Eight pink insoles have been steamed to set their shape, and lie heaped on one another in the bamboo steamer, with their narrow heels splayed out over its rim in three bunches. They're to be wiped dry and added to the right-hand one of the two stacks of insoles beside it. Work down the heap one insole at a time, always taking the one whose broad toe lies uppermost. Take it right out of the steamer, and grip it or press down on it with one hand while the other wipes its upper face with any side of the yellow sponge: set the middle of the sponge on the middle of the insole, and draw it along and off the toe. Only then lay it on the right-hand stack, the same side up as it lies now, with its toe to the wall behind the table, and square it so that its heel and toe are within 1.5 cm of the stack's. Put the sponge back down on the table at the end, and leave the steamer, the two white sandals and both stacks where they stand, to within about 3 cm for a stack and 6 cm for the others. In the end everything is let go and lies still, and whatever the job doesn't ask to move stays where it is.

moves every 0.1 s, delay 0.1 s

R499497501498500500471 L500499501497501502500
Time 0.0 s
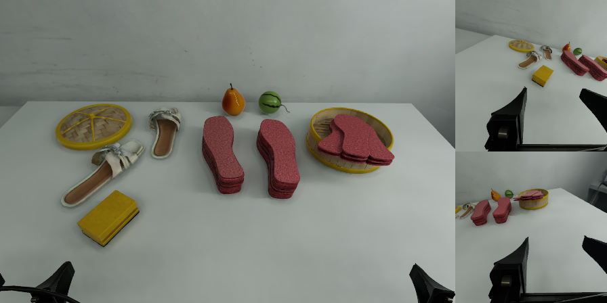C543 R587604293506542591599511488100 L436598293501538592599484505100

R499493502496499501471 L501498501495502504500
R497485508491499501484 L503495504490504508500
R497478512488498502500 L504492507486507511500
R494472523484497501500 L505491514482510513500
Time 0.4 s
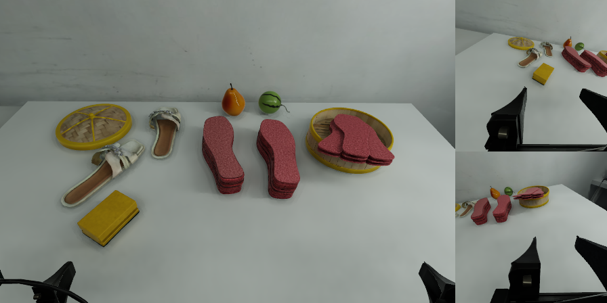C543 R586600295505550586599512488072 L437597294502547588600491502100

R492470532482497501500 L506492520479512514500
R489474544480497501500 L506496524479514513500
R492484532487499500500 L504498520485512509500
R491488535486499499500 L504500523485513507500
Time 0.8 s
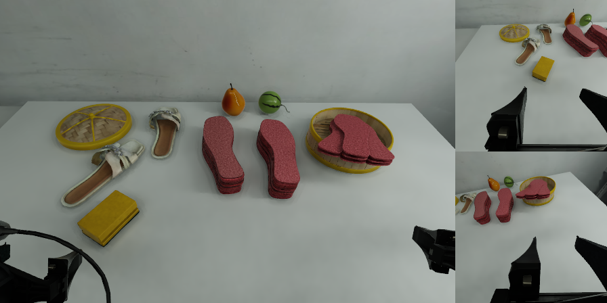C543 R583591306500566575599511490071 L438595300504566575599505490100

R488492546483499498500 L505505531484516505500
R483493560480498497500 L505508539482519505500
R478501567480498497500 L503515545483521504500
R475509569480499496500 L501520548484521502500
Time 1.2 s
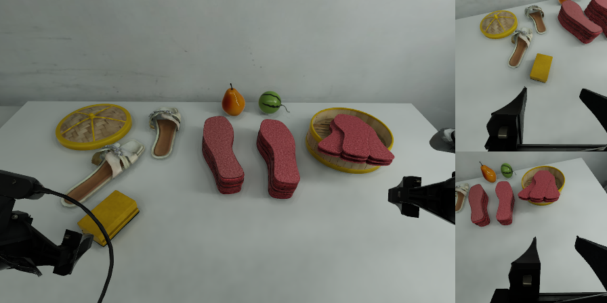C543 R578588324500580560599508489071 L439597312513580559595507470100

R476517561482499496500 L500524544487519500500
R477519552484499496500 L499525539490517499500
R483517537488500496500 L499521529493513498500
R487514526491500497500 L500516521495510497500
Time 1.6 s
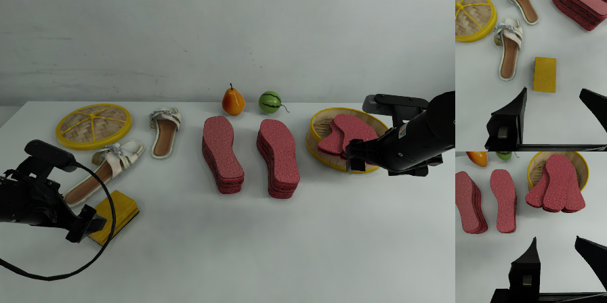C543 R569595343503590543599502489071 L438606325522587544587502451100

R494507514495500497500 L501509511497506498500
R498503506498500498500 L502504505499503498500
R500500502 L502501502
hold
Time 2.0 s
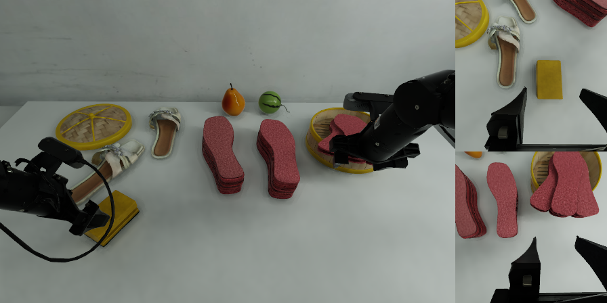C543 R568597346504592539599501489071 L438608328525587542585501448100

hold
hold
hold
hold
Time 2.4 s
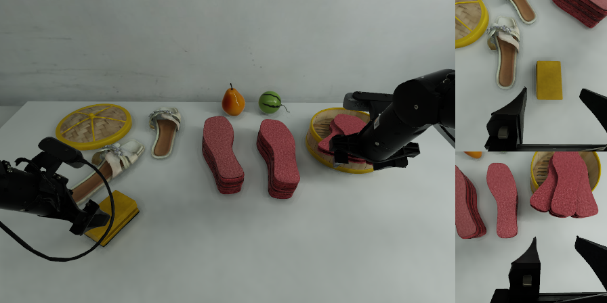C543 R568597347505592539599500489071 L438608328526587542585500447100

hold
hold
hold
R502498504499501500500 L500508501
R504497507498503500500 L501516502500499500500
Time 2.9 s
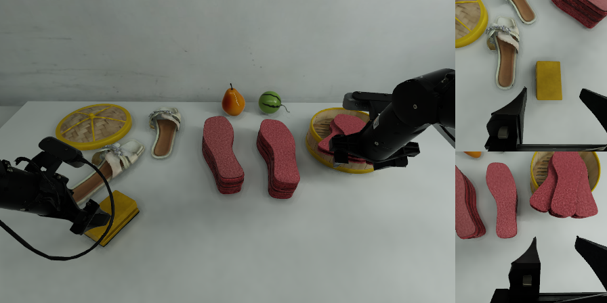C543 R568597347505592539599499489071 L438609328526587541585499447100

R511497521496509499500 L502531502
R517498534494516499500 L502542501
R523500540493520499500 L501539500
R525501540492520499500 L501532500
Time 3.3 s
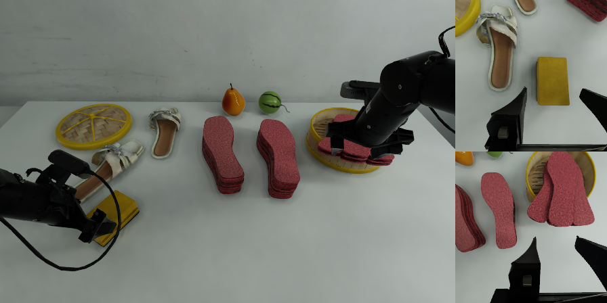C543 R570595357510594533597497476071 L439620329527587541586497448100

R520505528492516499500 L500518500
R515509518491511500500 L500509499
R510507507494506501500 L500504498
R507503501497503501500 L501503497
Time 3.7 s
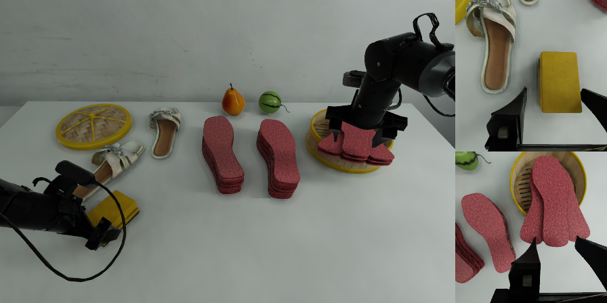C543 R575598366516596523593493464071 L439623329527587542586499448100

R504500499 L501504497
R502499499 L501503497
L500502498
hold
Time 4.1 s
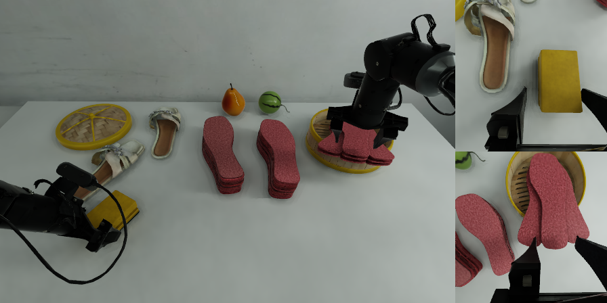C543 R575598366516596522593493463071 L439624329526587541586499448100

hold
hold
hold
hold
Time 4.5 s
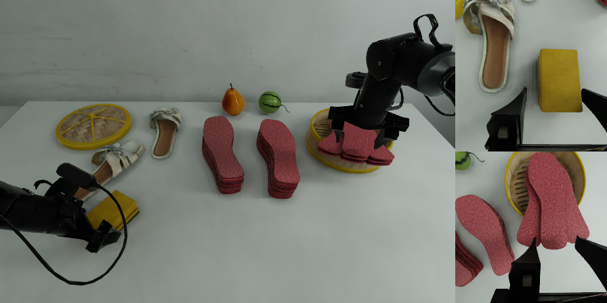C543 R576598366515596522592494462071 L439624328526587541586499448100

hold
R503506503498500500500 L500500500500499500491
R507512506496499500500 L500499500500499500491
R507519506496499500500 L500500500500499500482
R505524504496498500500 L500499500500499500482
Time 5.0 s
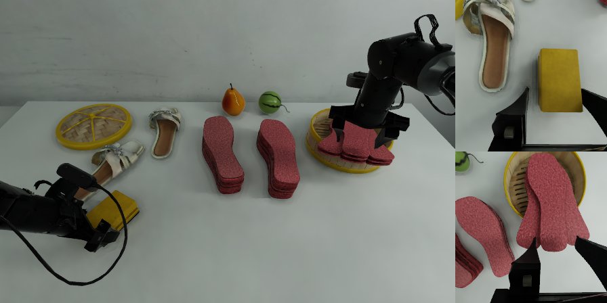C543 R577600367515597520592494462071 L439624328526587541586499448085

R502518502497499500500 L500499500500500500482
R500512502 L500499501500500500482
R499508503 L500499500500500500482
R499506503 L500499500500500500482
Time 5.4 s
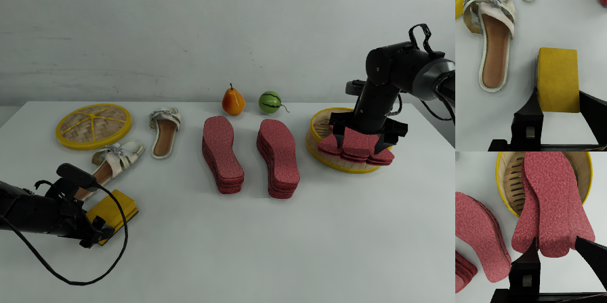C543 R578603367515597517592493462071 L439624328526587541586499449062

R499506503 L500499500500500500482
R499504502 L500499500500500500482
R499503501 L500499501500500500491
L500499501500501500491
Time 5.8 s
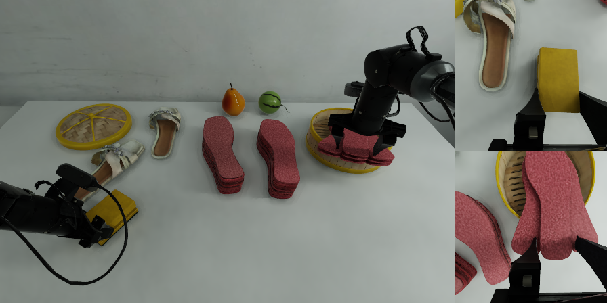C543 R578604367514597517593493463071 L439624328525588541586499449060

L500499501501501500491
hold
hold
hold
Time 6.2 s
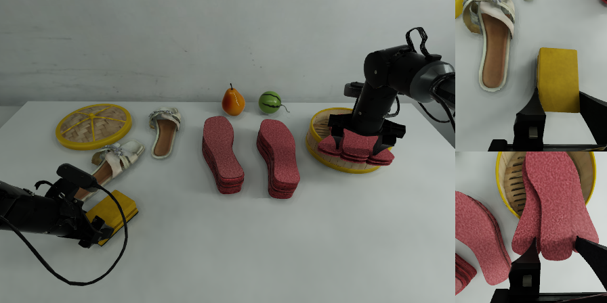C543 R578605367514597517593493463071 L439624328525588541586499449060

hold
R500500500500499500495 L500500501500499500507
R500499500500499500495
R500499500500500500495
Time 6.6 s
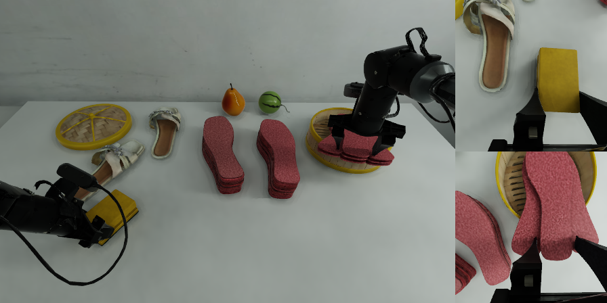C543 R578605367514597517593493464067 L439624328526587541586499449061

R500499500500500500495
R500499500500500500495 L500500500500500500507
R500499500500500500495
R500499500500500500495
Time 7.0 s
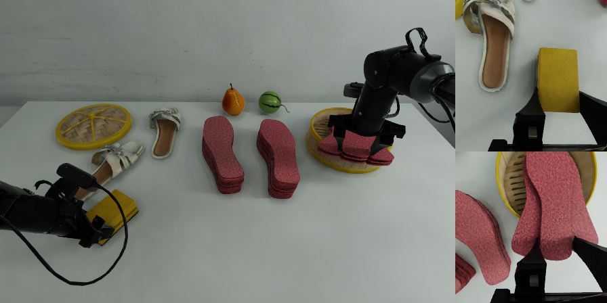C543 R578605367514597517593493464061 L439624328526587541586499449061

R500499500500500500495
R500500500500500500495
R500499500500500500495
R500500500500500500495
